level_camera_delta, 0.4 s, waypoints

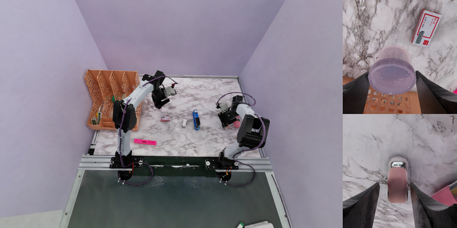R 405 908 445, -13 97 18, 86 2 50, 42. L -71 813 553, 30 95 9, 29 0 -96, 60. Camera 939, 2 86 50, 100 -2 0

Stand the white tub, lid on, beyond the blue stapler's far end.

R495428507507500501500 L542518532499478501489
